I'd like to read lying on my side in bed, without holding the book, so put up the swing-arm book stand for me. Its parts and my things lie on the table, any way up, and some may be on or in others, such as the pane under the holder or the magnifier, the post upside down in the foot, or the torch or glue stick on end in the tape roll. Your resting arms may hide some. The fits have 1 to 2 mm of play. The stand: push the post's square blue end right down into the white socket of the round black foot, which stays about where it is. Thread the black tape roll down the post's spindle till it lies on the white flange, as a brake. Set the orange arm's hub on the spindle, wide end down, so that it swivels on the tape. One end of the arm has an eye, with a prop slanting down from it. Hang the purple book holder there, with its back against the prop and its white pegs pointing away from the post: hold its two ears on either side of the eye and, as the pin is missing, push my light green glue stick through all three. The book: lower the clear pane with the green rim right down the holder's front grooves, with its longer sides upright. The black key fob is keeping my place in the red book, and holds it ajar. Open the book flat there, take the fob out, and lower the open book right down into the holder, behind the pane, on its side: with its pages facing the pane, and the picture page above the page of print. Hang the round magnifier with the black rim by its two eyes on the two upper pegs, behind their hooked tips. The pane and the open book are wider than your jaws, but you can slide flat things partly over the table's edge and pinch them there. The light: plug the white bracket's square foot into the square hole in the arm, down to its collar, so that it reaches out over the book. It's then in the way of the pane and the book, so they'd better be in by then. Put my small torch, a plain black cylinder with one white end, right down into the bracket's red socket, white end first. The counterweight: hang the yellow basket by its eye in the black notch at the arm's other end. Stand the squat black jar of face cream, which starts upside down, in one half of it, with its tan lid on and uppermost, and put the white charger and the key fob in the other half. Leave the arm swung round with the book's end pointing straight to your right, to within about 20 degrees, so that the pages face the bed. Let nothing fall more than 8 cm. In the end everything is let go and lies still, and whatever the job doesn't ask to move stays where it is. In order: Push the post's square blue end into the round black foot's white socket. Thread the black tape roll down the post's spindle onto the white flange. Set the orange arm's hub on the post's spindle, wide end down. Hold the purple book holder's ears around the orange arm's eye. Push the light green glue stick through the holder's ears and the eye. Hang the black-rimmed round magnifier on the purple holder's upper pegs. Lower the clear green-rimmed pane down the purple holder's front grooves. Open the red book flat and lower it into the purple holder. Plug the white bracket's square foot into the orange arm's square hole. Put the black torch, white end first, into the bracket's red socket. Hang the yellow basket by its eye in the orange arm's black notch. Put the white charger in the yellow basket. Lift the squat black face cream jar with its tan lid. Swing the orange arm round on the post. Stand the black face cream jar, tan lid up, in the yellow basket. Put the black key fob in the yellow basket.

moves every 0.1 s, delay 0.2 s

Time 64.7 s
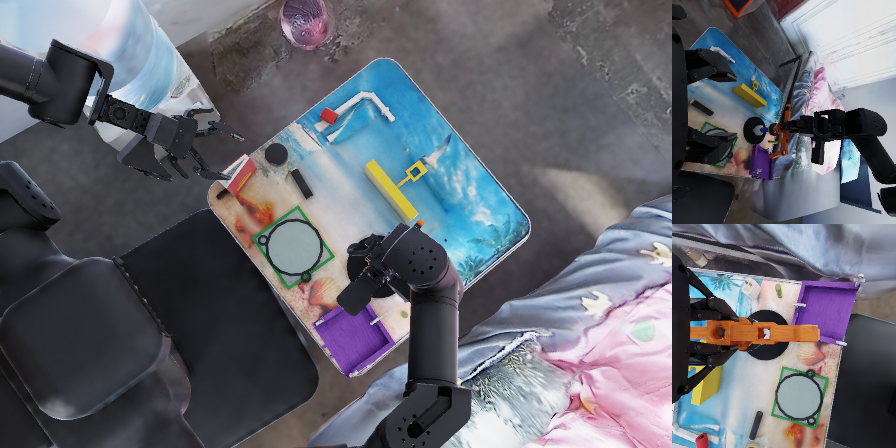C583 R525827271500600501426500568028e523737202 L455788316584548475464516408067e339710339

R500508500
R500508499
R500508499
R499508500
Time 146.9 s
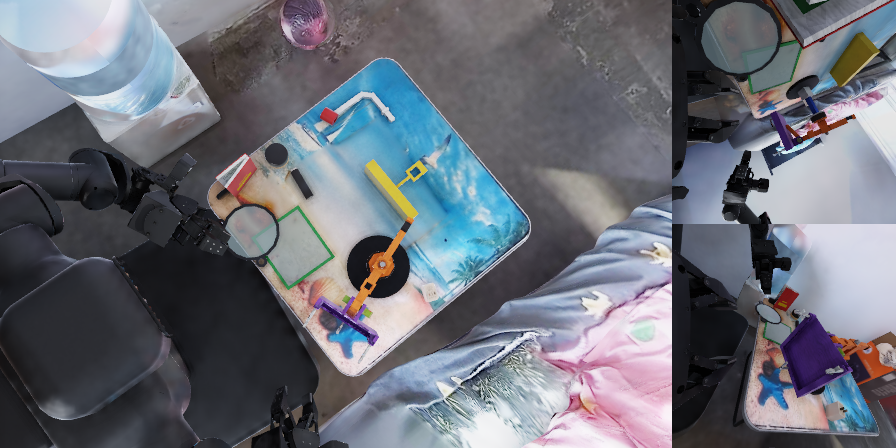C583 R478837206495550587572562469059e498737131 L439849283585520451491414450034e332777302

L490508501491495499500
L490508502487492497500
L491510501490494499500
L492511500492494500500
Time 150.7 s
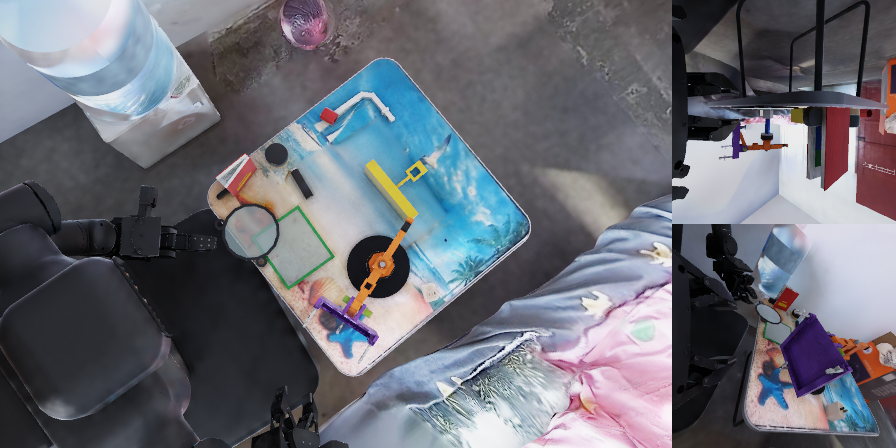C583 R478837206495550587572562469059e498737131 L431872285600500497500400500026e346792278

L508500497
L510501497
L512500497
L507500498
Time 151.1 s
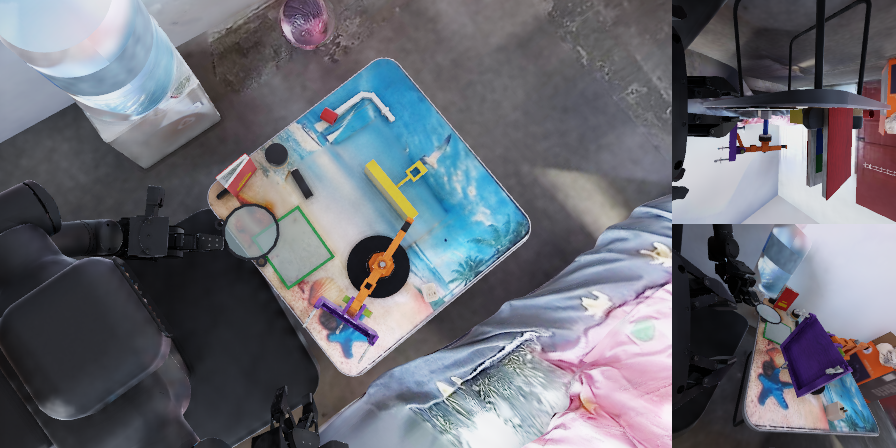C583 R478837206495550587572562469059e498737131 L435873285600500498500400500024e348793278

L506500498
L508500498
L509500497
L505500497
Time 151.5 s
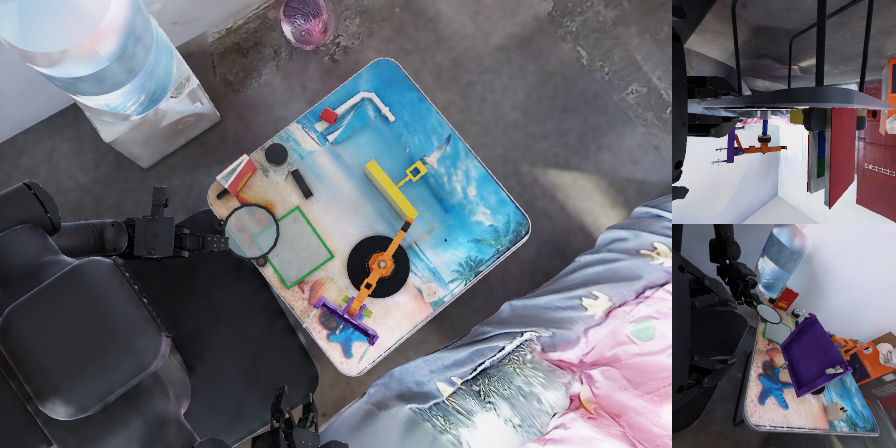C583 R478837206495550587572562469059e498737131 L438873285600500498500400500024e349794278

L502500498
L500501498500501500476
L500501498500500500476
L500500498500500500486
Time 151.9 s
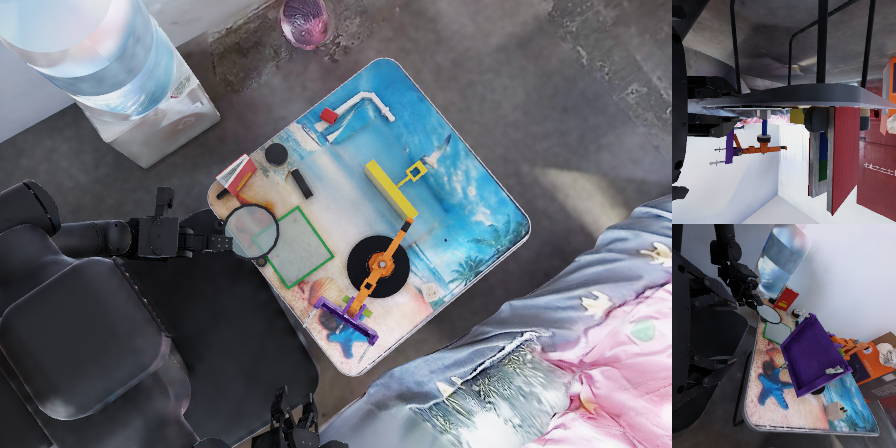C583 R478837206495550587572562469059e498737131 L439873285600500497500400500014e350794278

L500501498e499499504
L499501498e499499505
L500501497
L500495498
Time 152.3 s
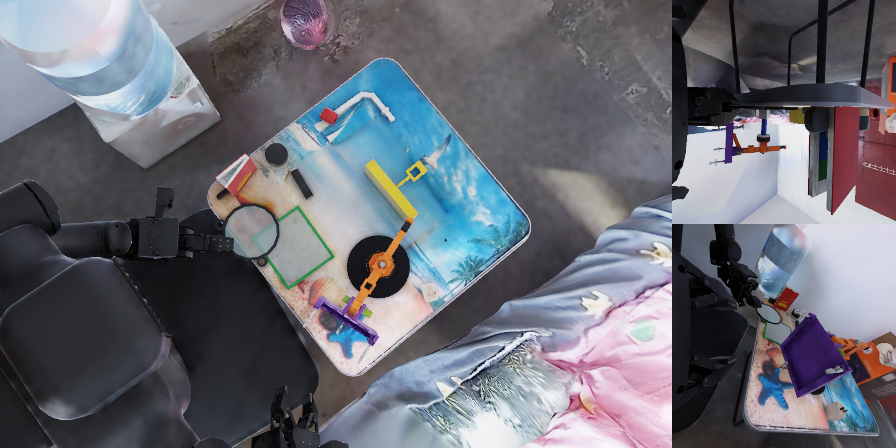C583 R478837206495550587572562469059e498737131 L439872285600499498499400500003e350794278

L499490498
L498486498
L499485498
L500485499
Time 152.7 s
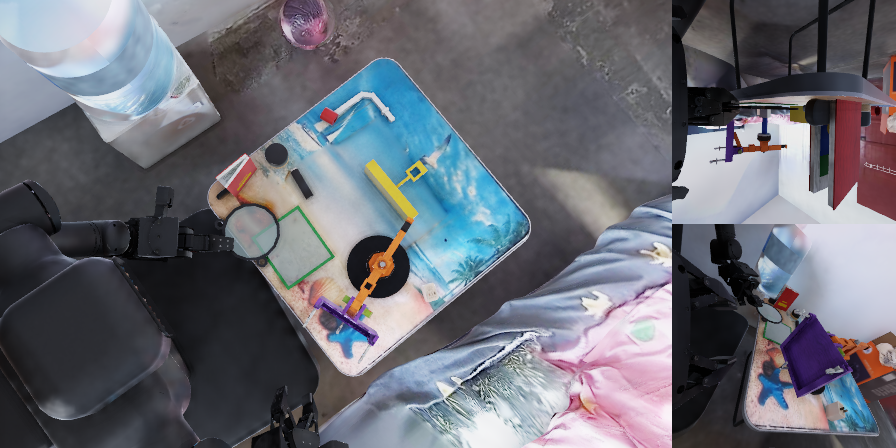C583 R478837206495550587572562469059e498737131 L439870285600500498500400500003e347792279

L499491499
L499497499
hold
hold
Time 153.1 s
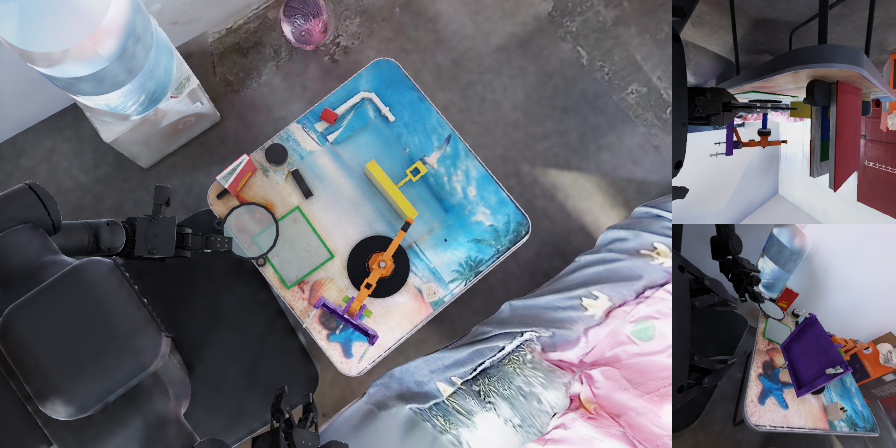C583 R478837206495550587572562469059e498737131 L439866285600500498500400500003e343790279

L501494497503505498498
L502489494507509496498
L504487494508509495498
L505487493507509495498
L505486493507510495498
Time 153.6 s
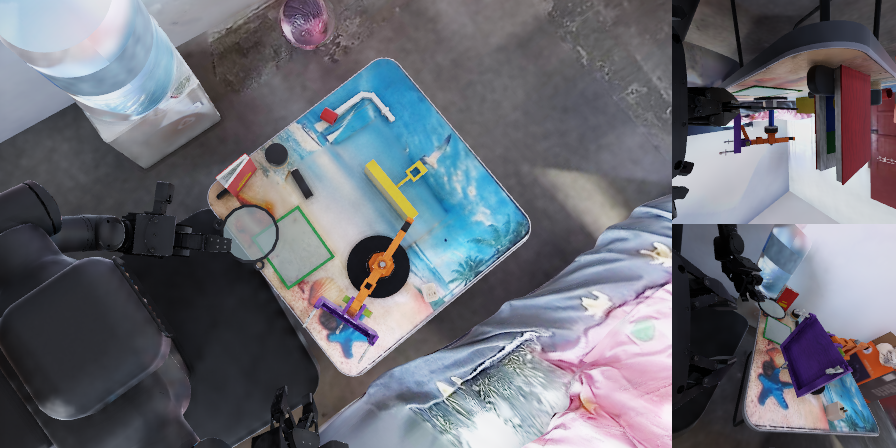C583 R478837206495550587572562469059e498737131 L440862283599496487495401492003e343790282

L505487495507510495498
L505487494508509494498
L505486493508509494498
L505486493508509494498
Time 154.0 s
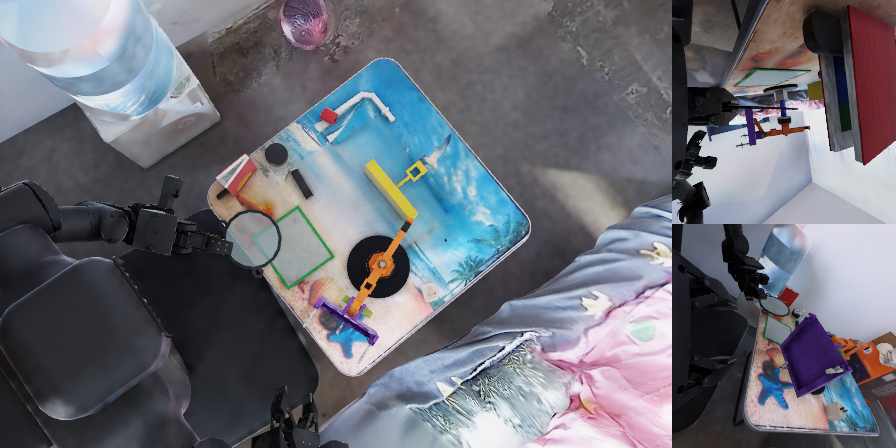C583 R478837206495550587572562469059e498737131 L441858281596491475487402483003e343790286

L505486494508509494498
L505486493508509494498
L505486494508508494498
L505486494508508494498
